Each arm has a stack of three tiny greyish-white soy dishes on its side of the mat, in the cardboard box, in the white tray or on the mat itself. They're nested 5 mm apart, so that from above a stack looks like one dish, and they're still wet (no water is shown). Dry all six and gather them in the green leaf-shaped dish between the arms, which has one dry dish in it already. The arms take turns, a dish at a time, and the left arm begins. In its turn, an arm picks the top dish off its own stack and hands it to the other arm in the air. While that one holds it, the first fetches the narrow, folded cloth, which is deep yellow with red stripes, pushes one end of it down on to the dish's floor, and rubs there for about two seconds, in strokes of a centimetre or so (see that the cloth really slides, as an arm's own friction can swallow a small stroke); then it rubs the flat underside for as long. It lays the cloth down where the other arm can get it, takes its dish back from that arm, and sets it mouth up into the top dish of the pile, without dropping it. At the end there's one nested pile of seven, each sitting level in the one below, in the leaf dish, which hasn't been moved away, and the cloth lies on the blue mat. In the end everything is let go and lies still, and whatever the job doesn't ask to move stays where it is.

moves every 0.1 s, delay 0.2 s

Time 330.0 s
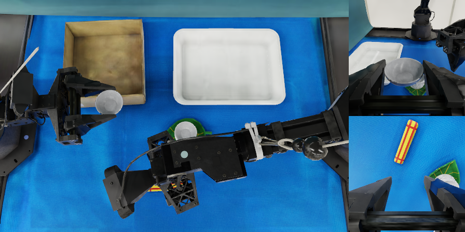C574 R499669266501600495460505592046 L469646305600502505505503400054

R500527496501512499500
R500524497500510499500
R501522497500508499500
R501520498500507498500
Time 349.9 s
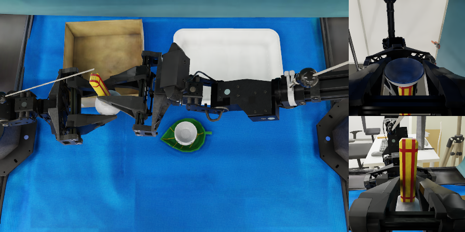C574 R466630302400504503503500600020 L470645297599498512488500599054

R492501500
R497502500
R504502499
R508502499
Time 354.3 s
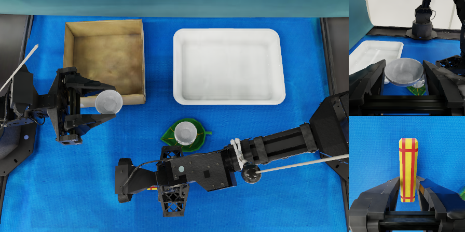C574 R497694264496600494496506600020 L469646306600503506506503400054

R496500496501500499490
R496499495500500499490
R495496496
R495493497
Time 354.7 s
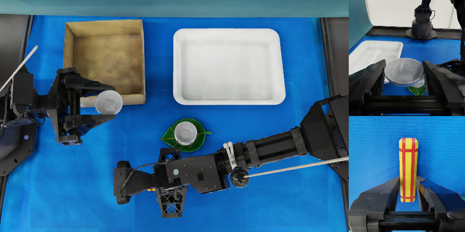C574 R498698263500600495496505600020 L469646305600503506506503400054

R496493498
R496493499
R496492498
R497493498
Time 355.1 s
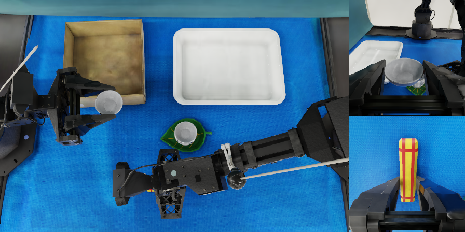C574 R497698263501600495496505600020 L469646305600503506506503400054

R496493498
R496493499
R498494498
R499495499
R499495499
R499496499
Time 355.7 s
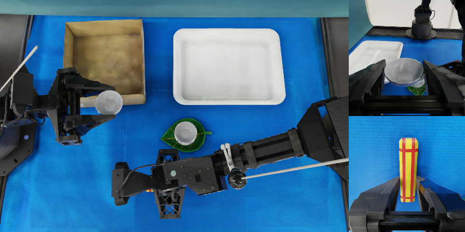C574 R497698263500600495496505600020 L469646305600503506506503400054

R500497500
hold
hold
hold
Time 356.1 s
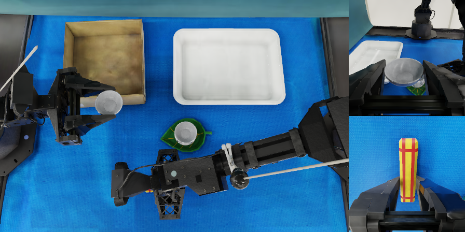C574 R496697262499600494496506600020 L469646305600503506506503400054

hold
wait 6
R500501501500500499526
R500500500500500500526
R500500499500500500521
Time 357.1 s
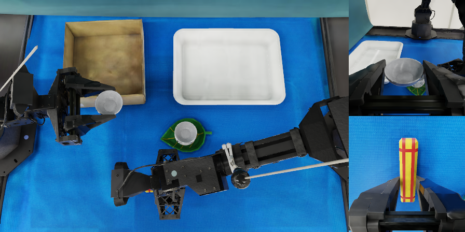C574 R496696262499600494496506600022 L469646305600503506506503400054

hold
hold
hold
hold
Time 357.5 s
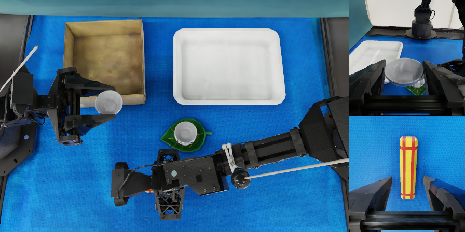C574 R497696262500600494496506600045 L469646305600503506506503400054

R499496500
R500490500
R500479501500495500500
R499468502500491501500
R500461504500485501525
R501458506500482501525
R503459508500480501514
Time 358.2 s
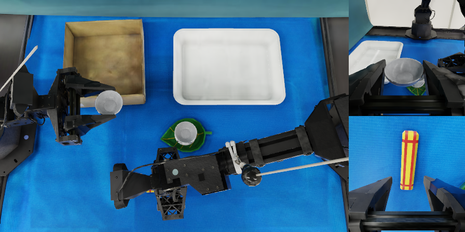C574 R497691263501600495491506599045 L469646305600503506506503400054

R502460509500479501500
R502460510500478500500
R502460510501478500500
R503460510500479500500
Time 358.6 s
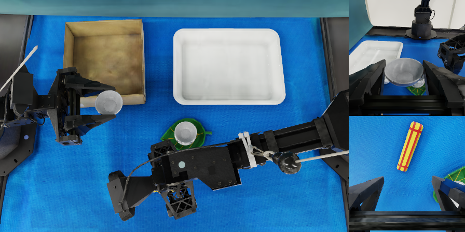C574 R499678263502600495465505594069 L469646305600503506506503400054

R503460510500479501500
R503460510500479501500
R503460509500478500500
R502463513500478500500
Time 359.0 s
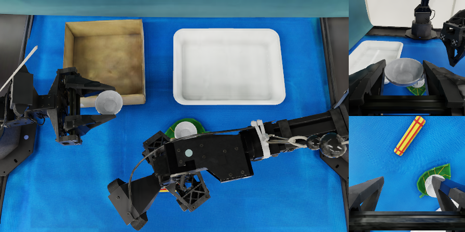C574 R501665266503600497440505580069 L469646305600503506506503400054

R502467518500479500500
R501473526500479500500 L505500499500501500490
R500477532500479500500 L509500497
R499481535500481500500 L522499494500503499490
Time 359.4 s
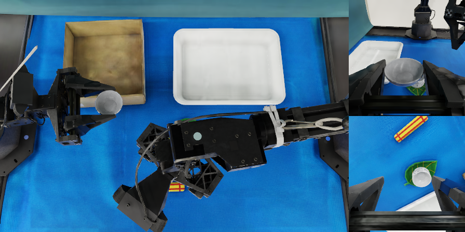C574 R502651270504600498417505556069 L469646305600503506505503400054

R499483533500482500500 L532500490499504500490
R499487525500487500500 L529499490499504500490
R500489521500488500500 L531499489499503500490
R500490519499487500500 L535499489499503500490
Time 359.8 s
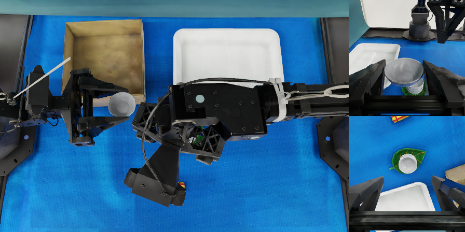C574 R502645281505600500406505534069 L477646304600503503503504400054

R500490522499486500500 L539499487500504499490
R499493516499491500500 L526499491500503499490
R500498512499493500500 L524498492
R500501507499492500500 L524497492500502499490
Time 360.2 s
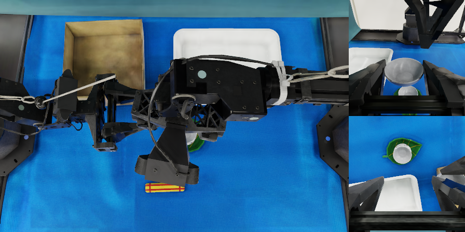C574 R503642287504600501402504518069 L489647301600503499499503400054

R500503506499492499500 L525497491500503500490
R500505508500494499500 L522497492
R501504506500496499500 L516497493
R501509505500497498500 L513498494
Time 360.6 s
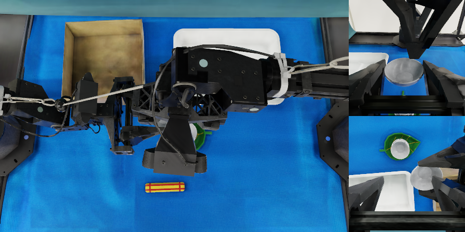C574 R502641290504600501400503508069 L497647299600503497497503400054

R501512503499498498500 L511498495501501500490
R501514503499498498500 L509497496
R502514503 L508497496
R502512503 L506497496500501499490
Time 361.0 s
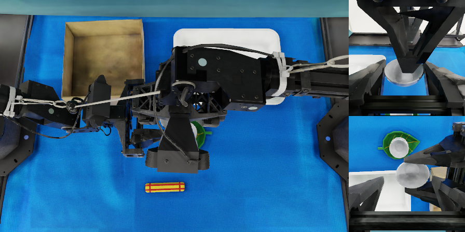C574 R502642290503600501400503504069 L502647297600503496496503400054

R502512502 L504498497
R502512502 L501496497
R502510502 L500495498
R502506502 L499496498
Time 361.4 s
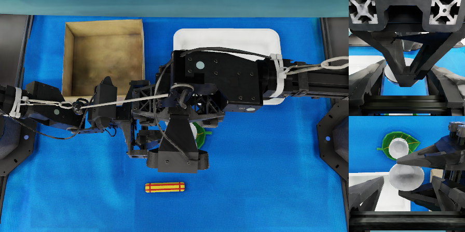C574 R502645291503600501400503503069 L504647297600504496496503400054

R502505502 L499495498
R502505502 L499495498
R502505502 L499495498
R502505502 L499495499
R502504501 L499496499
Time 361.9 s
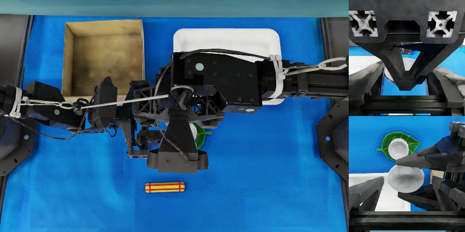C574 R502646291504600501400504503069 L504647297600503496496504400054

R501503500 L500497500
R501502500
hold
hold
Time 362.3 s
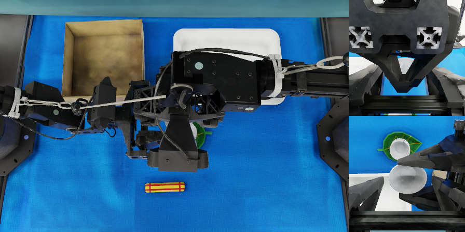C574 R503647291505600501400505503069 L504646296600503495495504400054

R500503500
R500504500
R500503500
hold
hold
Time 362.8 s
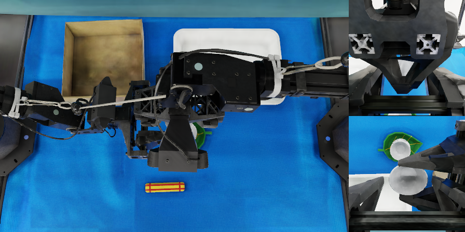C574 R503647291505600501400505503069 L504646296600503495495503400054

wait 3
R500501500500499500460
R500501500500499500460
R500500500500500500460
R500500500500500500460
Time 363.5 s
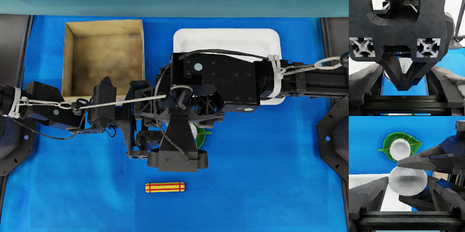C574 R503648291505600501400505503057 L504646296600503495495503400054

R499500500500500500460
R500500500500500500460
L500500500500500500518
L500500500500500500518
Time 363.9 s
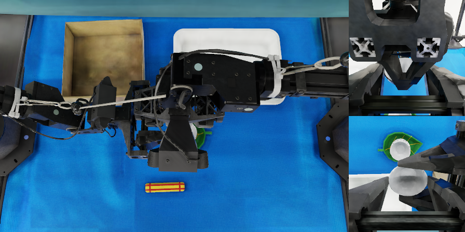C574 R503648291505600501400505503054 L504646296600503495495503400054

L500500500500500500516
hold
hold
hold
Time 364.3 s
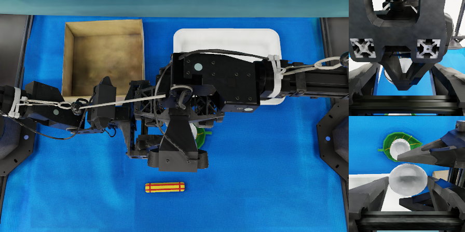C574 R503648291505600501400505503054 L504646296600502495495503400070

hold
L493500500
L485501500
L471502500
R500501500 L462505500
L464505500
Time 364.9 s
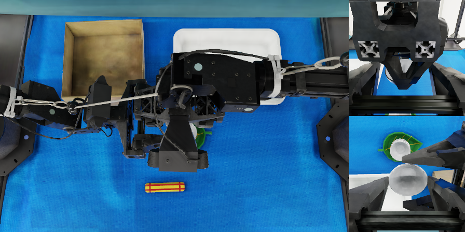C574 R503648291505600501400505503054 L502645296600501495495503400070

R504505503500502500490 L462506502
R507510505500504500490 L459508501
R509511507500505500490 L457507502
R513514510500508501490 L457507502
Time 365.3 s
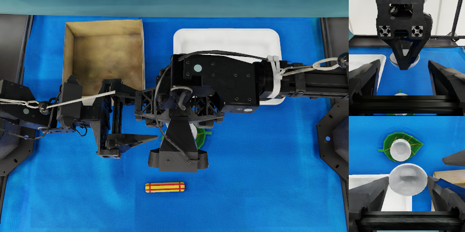C574 R503649291505600501400505503054 L489644296600500495495503400070

R516519512500511501490 L457508502500500503500
R517521514500512501490 L457509503500500504500
R514519511500513500490 L457510503500500504500
R510517509500514500490 L456511504501499504500
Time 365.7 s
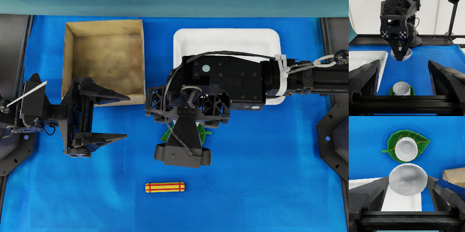C574 R507656294505600500401505512054 L475642296600499495495503400070

R507512505500512501490 L463512505501498504500
R504511503500514501490 L471513504501499505500
R503511503500517501490 L477514503501499505500
R503512502500518500490 L486514503501499505500
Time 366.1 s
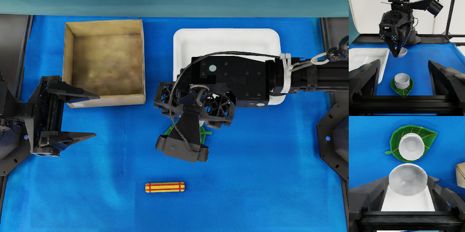C574 R510662297505600499404505527054 L461641297600498495495503400070

R502512503500518500490 L494515502500499505500
R502513502500518500490 L499515502501499505500
R502514502500519500490 L500514501501500505500
R502514502500518500490 L500514501501500505500
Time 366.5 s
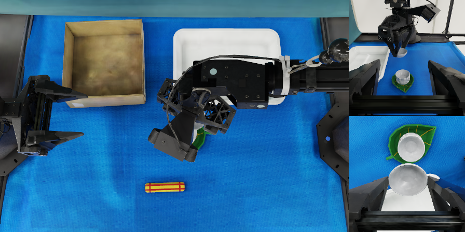C574 R511666297505600498412505547054 L456641297600498496496503400070

R502513502500516500490 L500513502501499505500
R501512502500512499490 L500512502500499504500
R502512502500511499490 L500508500
R502512502500511499490 L500504500
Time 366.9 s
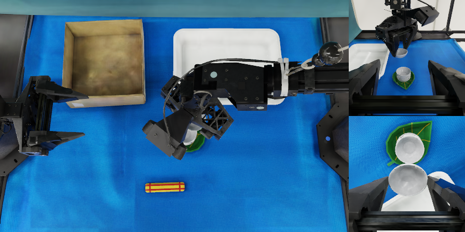C574 R511669298503600498423504564054 L456643298600500496496503400070

R502513502500511499490
R502512502500509499490
R501511502500508499490
R501508502500505498490
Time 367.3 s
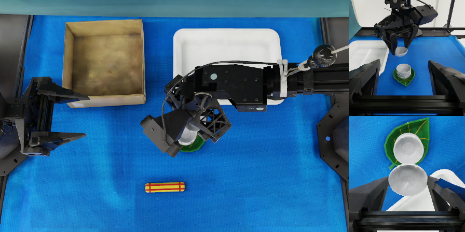C574 R511671298503600497431504572054 L456644298600502496496504400070

R501508502500503498490
R501506502
R500505501
R500505501
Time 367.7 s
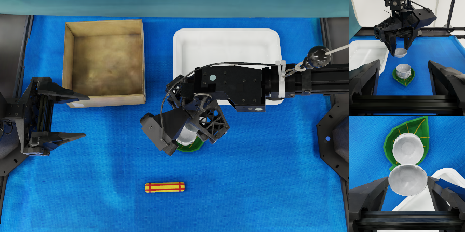C574 R511673298503600497435504576054 L456644298600502496496503400070

R500505501
R500503501
R500502501
hold
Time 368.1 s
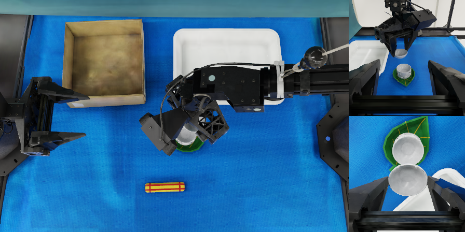C574 R511673298504600497436505576054 L456644298600502496496503400070

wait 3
R497503498
R495507496
R490512492500498501490
R488514490
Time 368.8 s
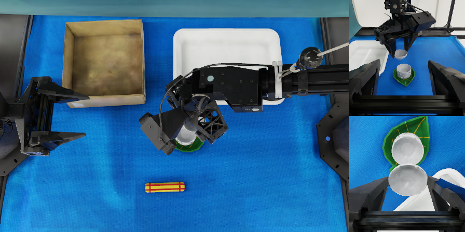C574 R511675299504600497436505577054 L456644298600502496496503400070

R488512489
R489509490500497501490
R491507493500497501490
R493506494500497502490
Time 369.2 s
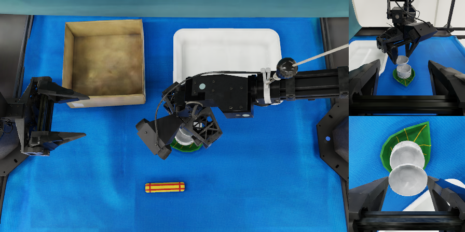C574 R509681297505600497436506577054 L456644298600502496496503400070

R494505495500498502490
R495505494
R497506495
R498506495500497501490
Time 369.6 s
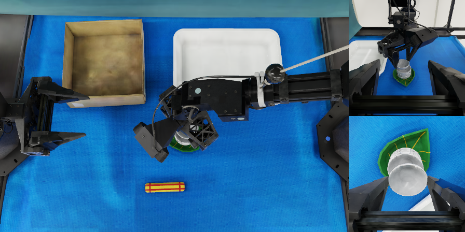C574 R507683296504600497435505576054 L456644298600502496496503400070

R499505496
R500504495
R501502495
R501501496
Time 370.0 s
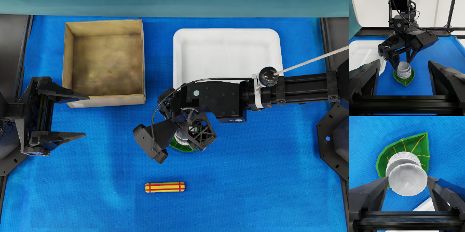C574 R507685296503600497435504576054 L456644298600502496496503400070

R501500497
R501500496
R501500497
R500500497
R500499498
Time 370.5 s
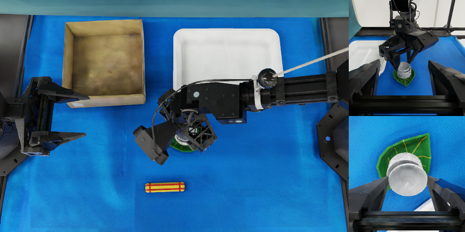C574 R507686296504600497434504575054 L456644298600502496496503400070

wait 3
R500501500
R500502500
R500503500
R501505500
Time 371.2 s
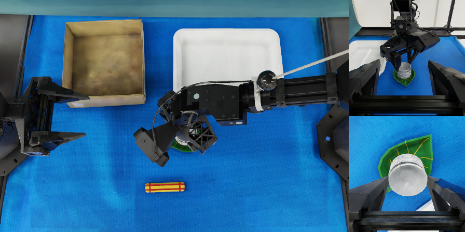C574 R507686295504600497433505575054 L456644298600502496496503400070

R501504500
R501504500
R501503500
R501503500
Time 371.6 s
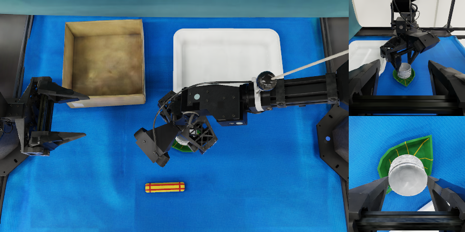C574 R507687295503600497433504575054 L456644298600502496496503400070

hold
R501502501
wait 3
R501502500
hold
hold
R500502500500500499514
R500502500500500499514
R500501501500500499513
R500498501
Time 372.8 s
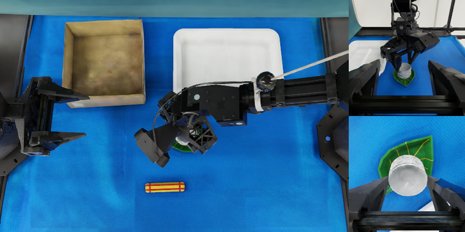C574 R507687295504600497433505574060 L456644298600502496496503400070

R499497500
R498497501
R498496500
R498492500
R497488501
R498479500500502505500
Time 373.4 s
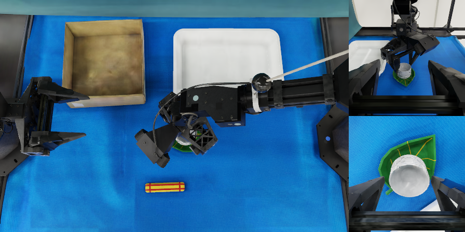C574 R508688295505600497433506574068 L456644298600502496496503400070

R499471501500504508500
R503466500500507514500
R508469500500509516500
R510469500499510519500
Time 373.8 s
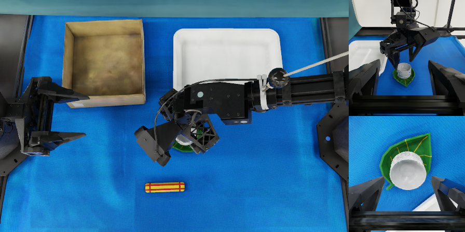C574 R507682295500600497435502576068 L456644298600502496496503400070

R511471500499510519500
R513474501498511520500
R515477501498511520500
R518482501497511520500
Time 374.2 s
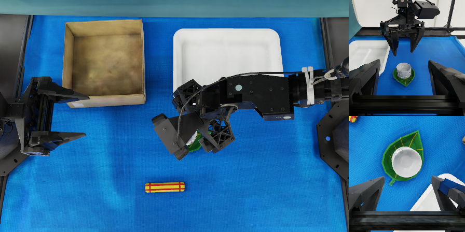C574 R510671295478597498444489582068 L456644298600502496496503400070

R522487501497511520500
R525491502496510519500
R527494501495509519500
R527496501495509518500
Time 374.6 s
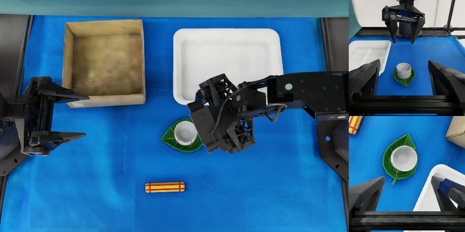C574 R515664295457590499457481588068 L456644298600502496496503400070

R524498502495509516500
R519500502496507513500
R515502502497505510500
R513503502497505508500
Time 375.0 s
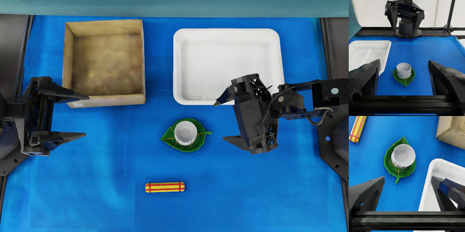C574 R525659295435576499472477593068 L456644298600502496496503400070

R511503502497504506500
R510504501497504505500
R509505502497504505500
R508505502497503505500
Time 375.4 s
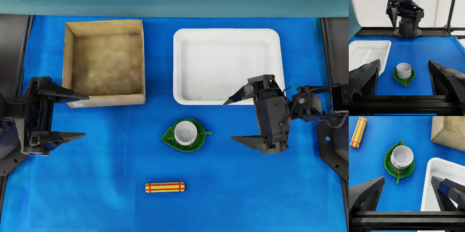C574 R529658295427569500478477595068 L456644298600502496496503400070

R508505502497503504500
R507506503498503502500
R504506502
R501507502
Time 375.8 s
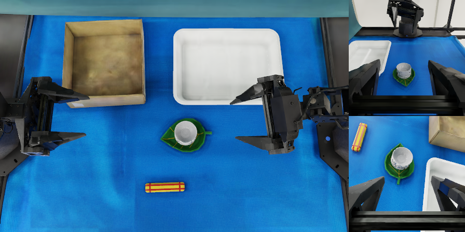C574 R532657295422563500482478596068 L456644298600502496496503400070

R501508501
R501508501
R501508501
R500507500
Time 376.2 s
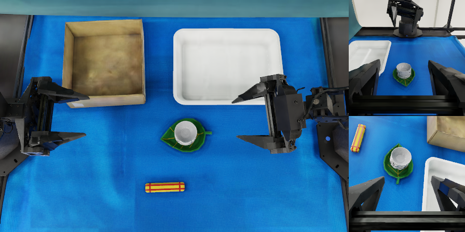C574 R533657295422562501483478596068 L456644298600502496496503400070

R500505500
R500503501
hold
hold
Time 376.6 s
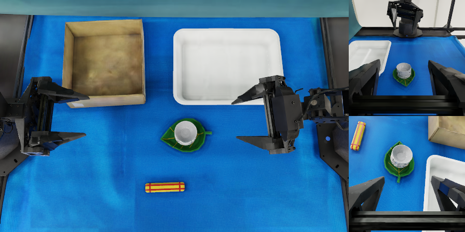C574 R533658295423563501484479596068 L456644298600502496496503400070

hold
hold
hold
hold
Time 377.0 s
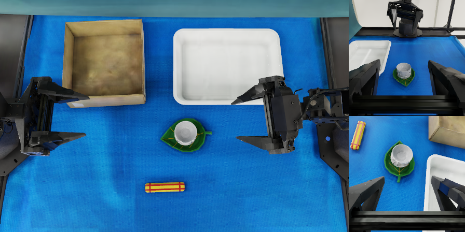C574 R533659295423564501484479596068 L456644298600502496496503400070

hold
hold
hold
hold
